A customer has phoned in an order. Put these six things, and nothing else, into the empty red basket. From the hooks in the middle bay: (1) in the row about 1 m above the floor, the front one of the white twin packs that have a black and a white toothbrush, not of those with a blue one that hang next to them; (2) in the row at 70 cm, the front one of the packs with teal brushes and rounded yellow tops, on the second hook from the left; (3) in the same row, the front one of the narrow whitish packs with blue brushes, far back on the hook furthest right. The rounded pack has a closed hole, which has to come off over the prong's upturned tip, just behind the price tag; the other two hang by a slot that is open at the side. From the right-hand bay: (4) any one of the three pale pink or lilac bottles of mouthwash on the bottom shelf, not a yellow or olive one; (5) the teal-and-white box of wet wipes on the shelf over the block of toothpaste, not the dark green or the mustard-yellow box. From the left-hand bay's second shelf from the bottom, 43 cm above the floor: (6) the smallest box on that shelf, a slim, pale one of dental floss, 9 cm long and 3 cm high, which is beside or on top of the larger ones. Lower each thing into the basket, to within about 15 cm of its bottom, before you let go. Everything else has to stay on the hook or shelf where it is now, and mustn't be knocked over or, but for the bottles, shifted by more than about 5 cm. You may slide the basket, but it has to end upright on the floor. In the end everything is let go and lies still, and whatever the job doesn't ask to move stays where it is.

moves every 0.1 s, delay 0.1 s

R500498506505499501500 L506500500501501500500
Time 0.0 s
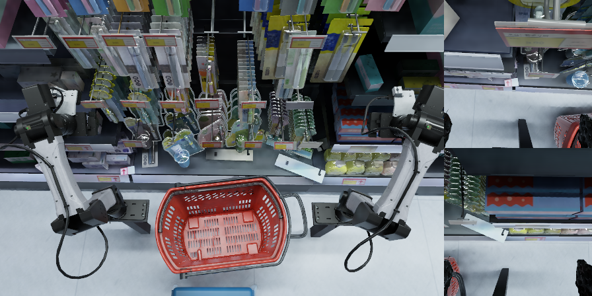C567 R613720362503586552600498498094 L389721365500587550600499501094

R499497512510498501500 L513499499502502501500
R497492524520495502500 L523497499503504501500
R495484532529493502500 L527495499505503502500
R494473539538491502482 L530490501507502502500
R493464544543489502482 L530488503508500502500
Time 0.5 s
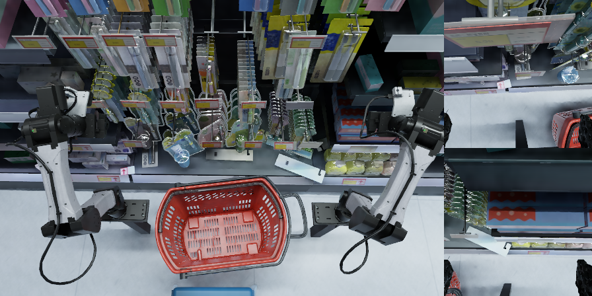C567 R613722367500578562600501499090 L399720364506586551600499490094

R494464542541488502485 L530481509511499501500
R494464539538488502494 L528475514514497501500
R495471532532489502500 L529465517521496499500
R495476526527490502500 L530459520526495497500
R495479518522492501500 L532454523532495493500
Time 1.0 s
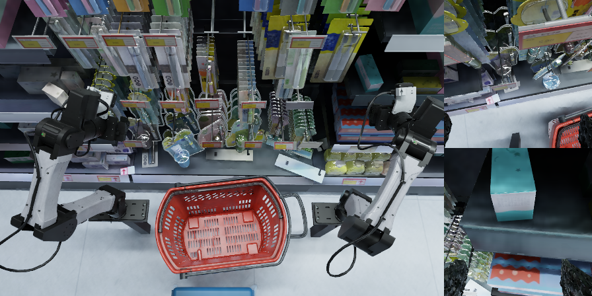C567 R613719380490551586600503509071 L416715364512580559597503476094

R496480513518494500500 L534450526537494491500
R496480508514495500500 L539448525540494489500
R496481504511497499500 L543449523541493488500
R496483501509498499500 L544448521539491487500
R496486500507498500500 L543446519538489487500
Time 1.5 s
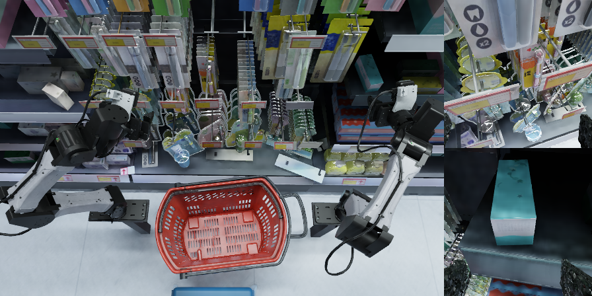C567 R613718384486540591599502514071 L437703368525551582594506467094

R496488499506498500500 L540443515534488487500
R496489499505498500500 L538444511531487488500
R497491499504499500500 L533449508525487490500
R499494499 L527455504521487492500
R500497500 L517462502516488494500
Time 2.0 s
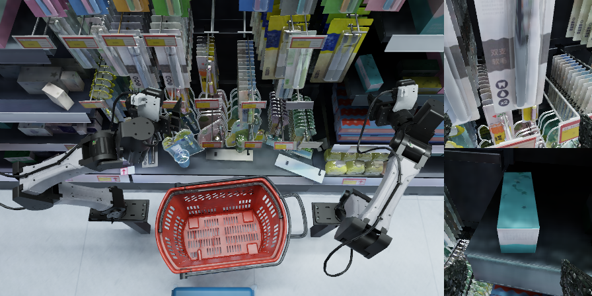C567 R612715384485535592599501516071 L458689370526516595596505473094

L510466499513489494500
L505473499509491495500
L503478499507493496500
L499484500505494497500
L497487500503495498500
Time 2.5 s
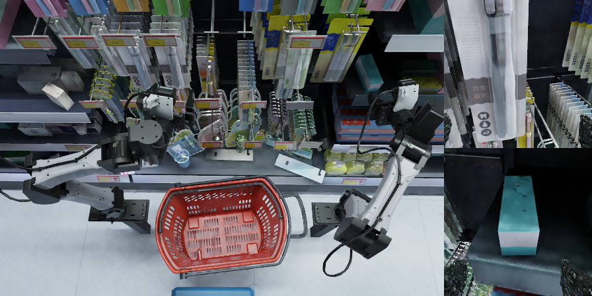C567 R612714384485534593599501516071 L465680370519503598598503481094

L496491499502496498500
L498494499
L498494499
L498495499
L499496499
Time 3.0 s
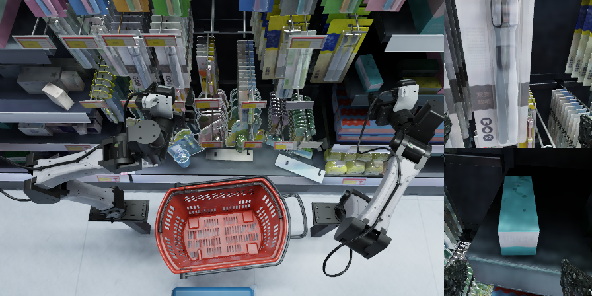C567 R612714384485534593599501516071 L464679370516501599599502484094

L499497500
L499497500
L499497500
L499498500
hold
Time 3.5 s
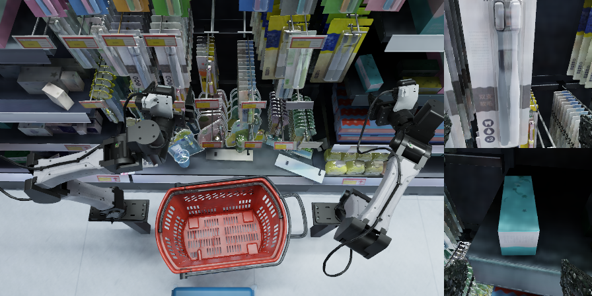C567 R612714384485534593599501516071 L464678369515500599599502485094

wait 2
L499502511500497501500
L497503522500494501500
L496504532500491501500
L496503536500491500500
L498501533500494499500
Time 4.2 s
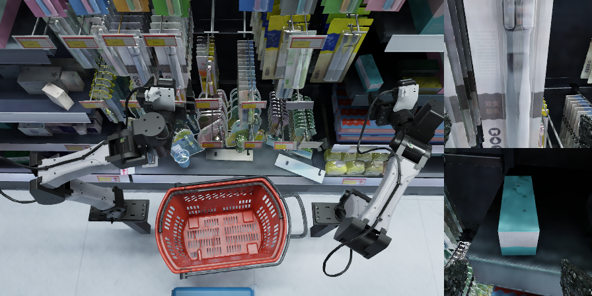C567 R612714384485534593599501516071 L462679376506500600600503494094

L500499530
L502499525
L504498522500503498500
L506498518500504498500
L507499515500504498500
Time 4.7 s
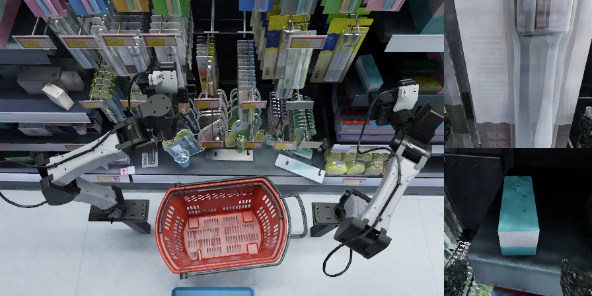C567 R612714384485534593599501516071 L461679387498501600600503502094

L506501509500504499500
L505501506500504499500
L505500503500503498500
L504500503500503498500
L503499503500503498500
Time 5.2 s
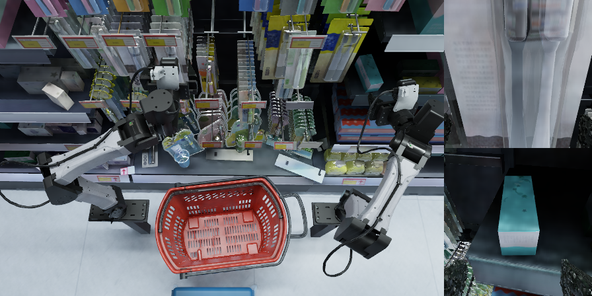C567 R612714384485534593599501516071 L462679389500501600600504500094

L503500503500503498500
L503499503
L502500502
hold
hold
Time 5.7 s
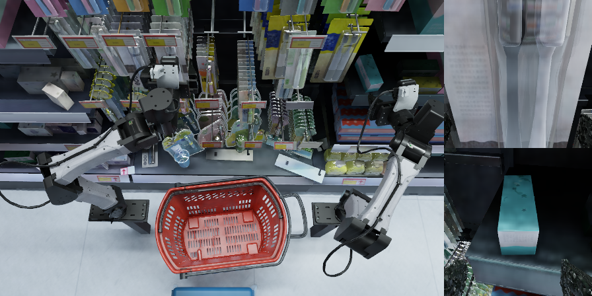C567 R612714384485535593599501516071 L462679390502501600600503498094

hold
L500501500500499500492
L499501500500499501492
L499501500500499501484
L499500500500499501484
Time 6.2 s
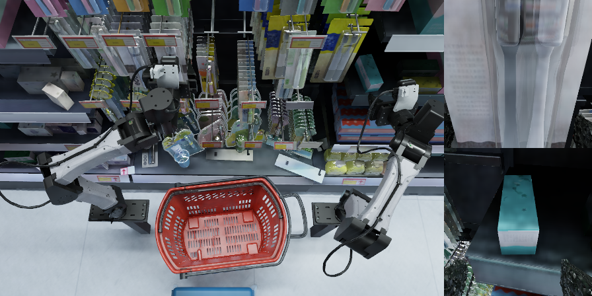C567 R612714384485535593599501516071 L463679390503501600600502497084

L499500500500499501484
L499500500500499500484
L500500500500500500484
L500500500500500500492
L500500500500500500492
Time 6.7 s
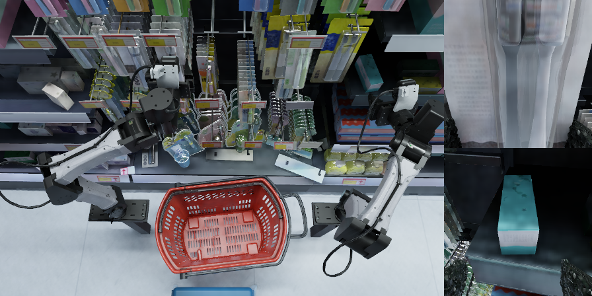C567 R612714384485535593599501516071 L463679390503501600600502497072

L500500500500500500492
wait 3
L500498497
L500496495
L500493489
L499490483
L499491478
L496495477
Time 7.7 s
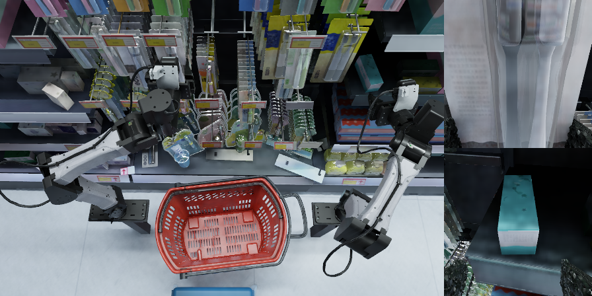C567 R612714384485535593599501516071 L464677388503500600600500497072

L495501479495498503490
L494504479491499503490
L493508481488499503490
L493516484486498504490
L492521485486498504490
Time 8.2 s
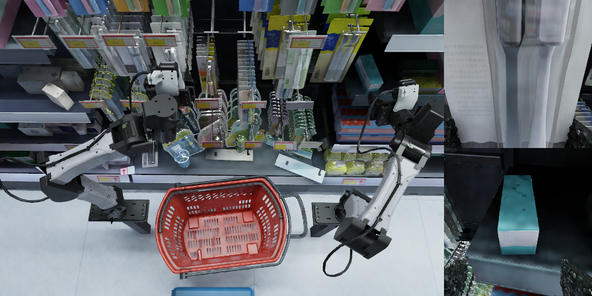C567 R612714384485535593599501516071 L464675381504507600600499496072

L491526485486499505490
L489535482486503506490
L490541478485508506490
L492547464485517508490
L491549450485524508490
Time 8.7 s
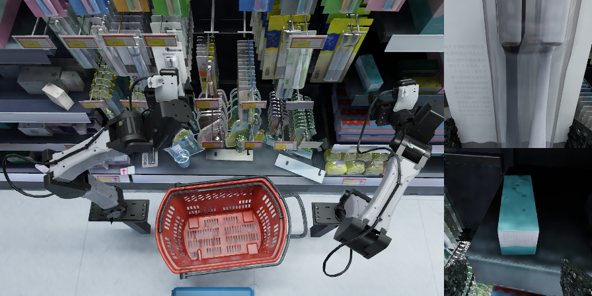C567 R612714384485535593599501516071 L464683376508522597600500492072

L498562452485523510490
L506574462485519512490
L515589471485515516490
L523596472485514518490
L524592469486514515490
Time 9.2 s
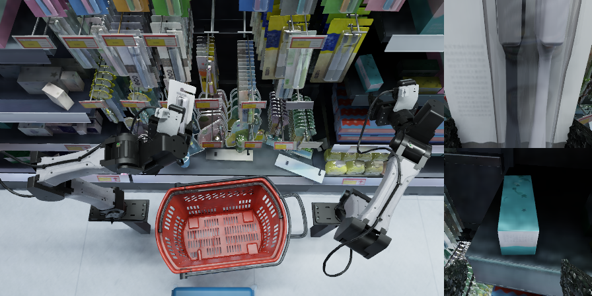C567 R612714384485535593599501516071 L466710360527543586593513465072

L524587469487513511490
L524587468487513511490
L524587467487513511490
L523586466487513511490
L522586465487512510490
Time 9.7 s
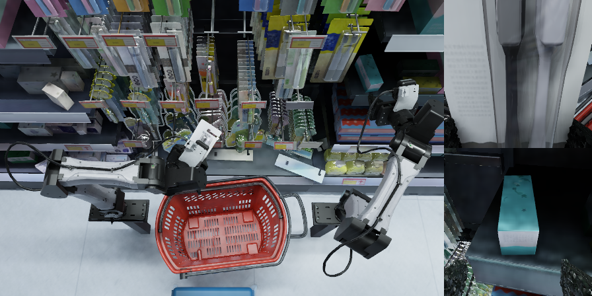C567 R612714384485535593599501516071 L474746348529563572580525446072

L519586464487512510490
L518586463488512510490
L516586463488513511490
L515586462487513511490
L512586462487514511490
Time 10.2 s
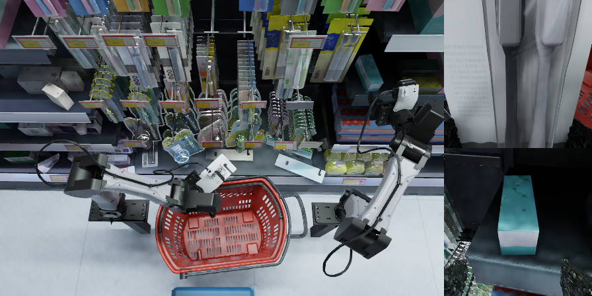C567 R612714384485535593599501516071 L480782335525579556566529430072

L510586461487514511490
L508587461487515512490
L507587461487515512490
L505587462486515511490
L508584462486516510490
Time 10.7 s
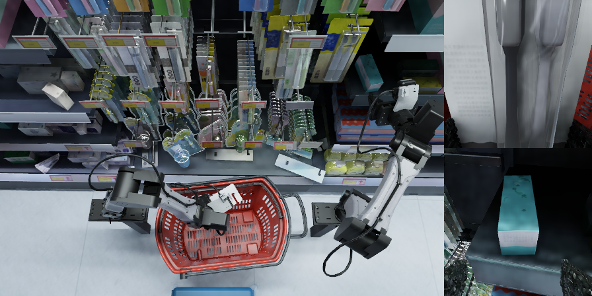C567 R612714384485535593599501516071 L482818321515590540549528417072

R499502510 L510582462485516508490
R497504521500499500500 L508583462484516508490
R496504530 L503583464484516509490
R498505537502499499500 L498583465484516509490
R501504535503501499500 L494576468485515509490
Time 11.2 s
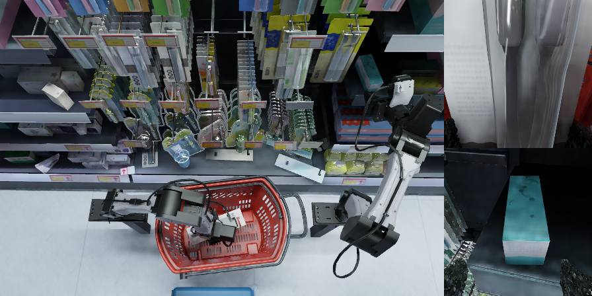C567 R610716389481537591598503519071 L485854309509597521532517407072

R501503533504502499500 L491569470486515509490
R500500527505502499500 L489557474488513508490
R499501524504502499500 L487548477489512508490
R501503519503502499500 L485536481491510507490
R501504516503502499500 L483528485493509507490
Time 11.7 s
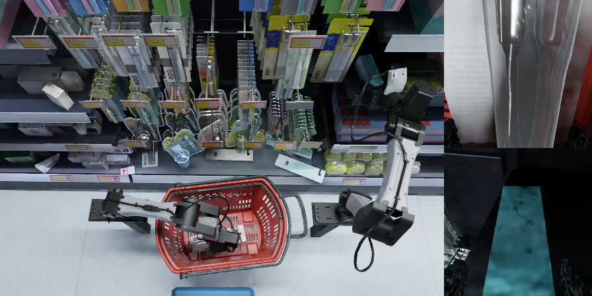C567 R609719400481537591598502520071 L487879301505600506520504402072

R501502511503502499500 L482517489495507507490
R501502508503502500500 L483510492497505506490
R501503505 L482505494498504506490
R501505504 L482504495499504506490
R500506504 L482504496499504506490
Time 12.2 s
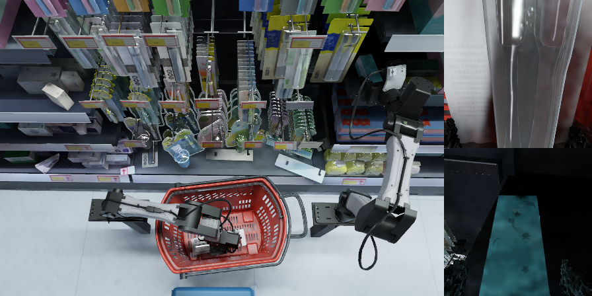C567 R610718403483535592598501518071 L487884299504600501516500401072

R500507503 L482504496500504506490
R500506503 L482504497500503506490
R500505502 L483504499500502506490
L485502501500501505490
L489501503501500504490
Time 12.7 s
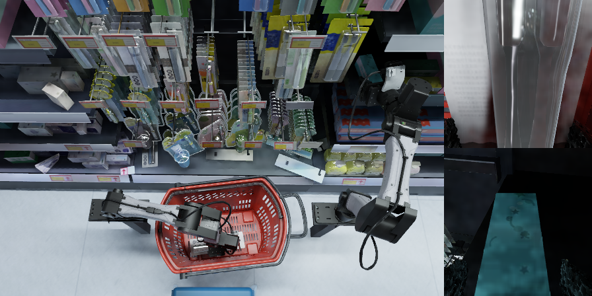C567 R610719403483534593598501517071 L485885297502600500513500401072

L491500503501500503490
L493500502
L496500502
L499500501
hold
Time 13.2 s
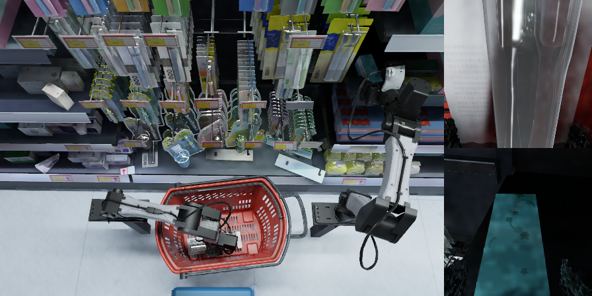C567 R610719404483534593598501517071 L482885297499600501512501401072

hold
hold
R500500499499500500494 L501500501500499499517
R500500499499500500494 L501500501500499499517
R500500499499500500488 L501500500500500499513
R500500499499500500488 L502499500
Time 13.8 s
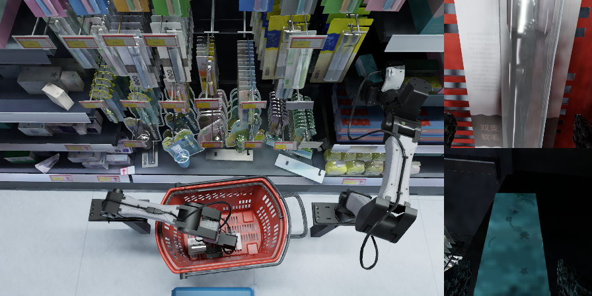C567 R610720404483534593598501517064 L482885298498600501512501401087

R500500499499500500488 L502499500
R500500499499500500488 L502500500
R500500499499500500488 L503499500
R500499499500500500488 L504499499
R500498500500500500488 L504499499
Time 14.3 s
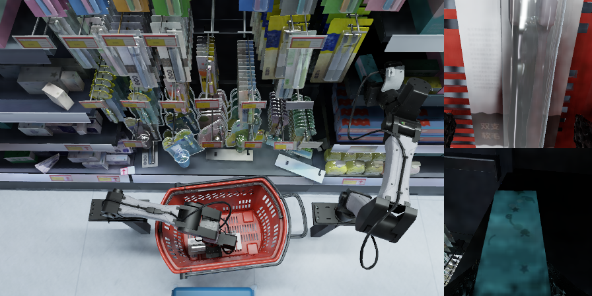C567 R610720403483535592598501517042 L481885298498600501512501401087

R500497500500499500488 L505499499
R500497500501499500488 L505499499
R500497500501500500494 L504499499
R500498500501500499494 L504499500
R500498500501500499494 L503499500
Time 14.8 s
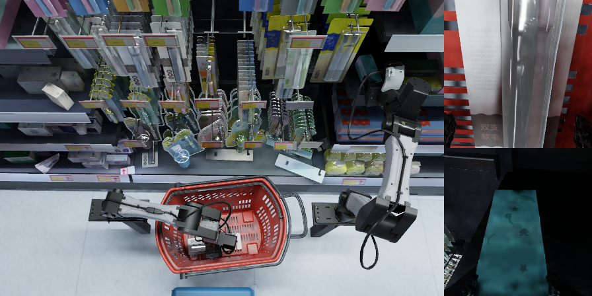C567 R610720403483535592598502517039 L481885298499600501512501401087

R500498500501500500504 L502499500
R500498500 L502499499
R500498500
R500498500
R500498500
R500498500
R500498500
R500498500
R500498500
R500498500
R500498500
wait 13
R501487498 L500489503502498499500
R501476496 L499478506505496497500
R506472473 L497456511510491494500
R509475451 L501439515515488490500
R512490430497499500500 L505424519519484486500
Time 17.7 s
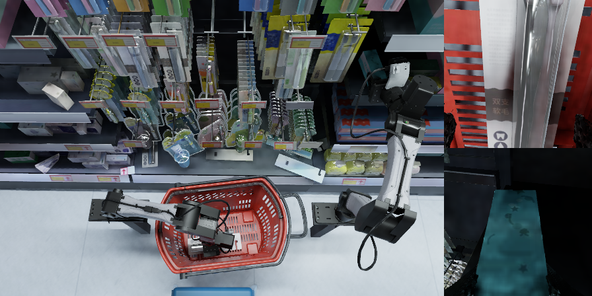C567 R612713401486532594599500515039 L478878299498600504515505401088

R505496420496495501500 L506416523522482483500
R496502428495491502500 L499414529524480482500
R488507439494488504500 L492414533525479482500
R478512455493484506500 L484416537525478482500
R472512465494482507500 L476416541525478484500
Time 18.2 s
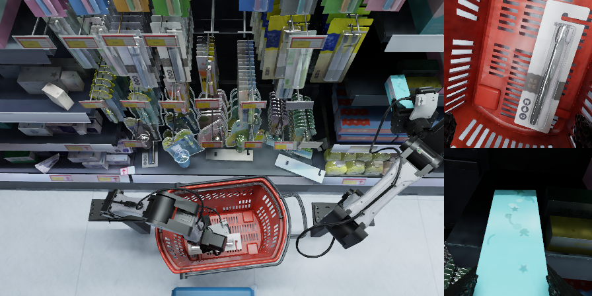C567 R622708373496533594600494506039 L479844305517595526535519408088

R447520473490474508500 L471417546526478484500
R429529478486469510500 L468418551526479484500
R420533482483467511500 L464422557526479485500
R422532483482469511500 L461424562526479485500
R434536483480475509500 L458428567527479485500
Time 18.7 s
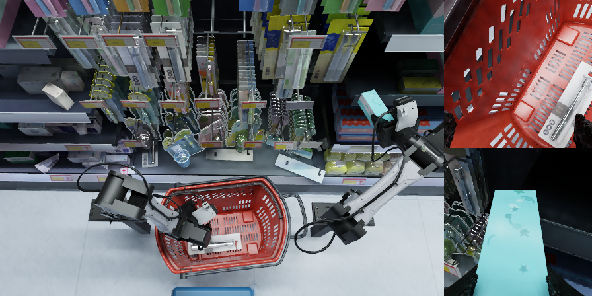C567 R604714367468544584593497537039 L473811318531581550560524424088

R443540483477481507500 L455430572527478486500
R453546484476485503500 L452433573528477487495
R459549487477487499500 L451434571528477487495
R465554488478489495500 L448434567528477488500
R466556488479490492500 L446434563528478489500
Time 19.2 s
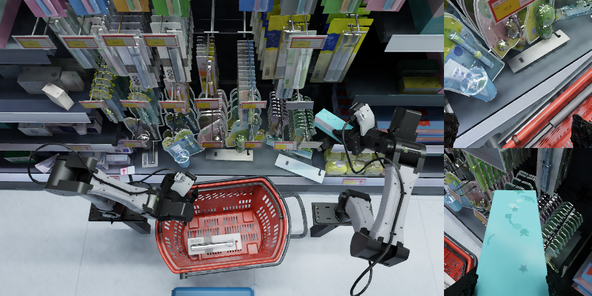C567 R579728361442560556574509567039 L460784343532558575584519450084

R467556487482491489500 L444433555528478491500
R466557487484491488500 L444434548527478492500
R463557486487491486500 L448439539524479493500
R461557486489490485500 L451444532522480493500
R455557482491489484500 L458453524518483494500
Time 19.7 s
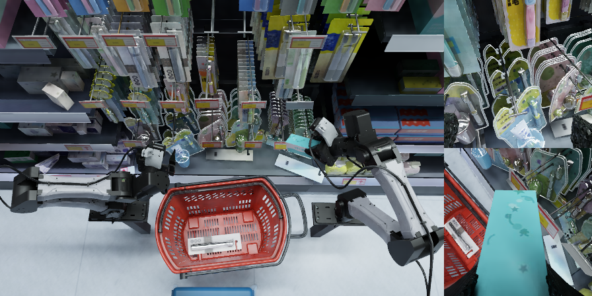C567 R561748353441575529556512582039 L441759363518530594597509479084

R452558480493488483500 L464460519516485495500
R447558474495487484500 L472469513513488496500
R445559472497486485500 L478477510510490497500
R446560469499486486500 L486485506507493497500
R447562467501486487500 L492490504505495498500
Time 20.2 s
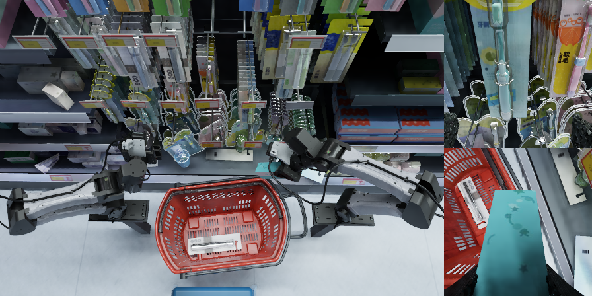C567 R537769342452588506533511594039 L429747370506514599600503494084

R451567467502486488500 L496494502503496498500
R453569467502487489500 L496496501503497498500
R456572470503488491500 L496496501503496497500
R455572472503488494500 L496497501503496497500
R456572476504489497500 L496497501502497498500
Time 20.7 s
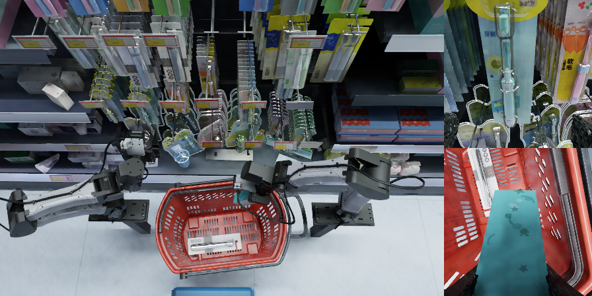C567 R518797326467594496511508599039 L429745370504512599600502495084

R459575478504489498500 L497498501
R465581481504490499500
R470585483504490500500
R475587487503491502500
R479588490503491503500
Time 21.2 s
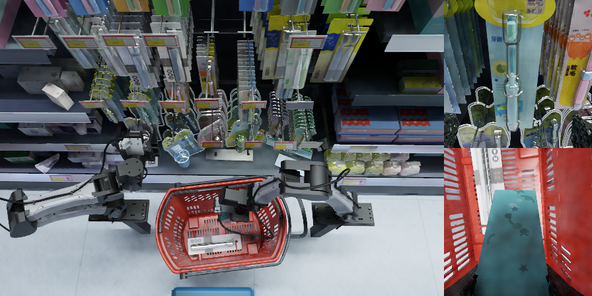C567 R503829318470595494497505600039 L428744371502510599600501498084

R483581495503493505500
R487575497503493506500
R492564499502494505500
R495556500502495505500
R499544500502496503500
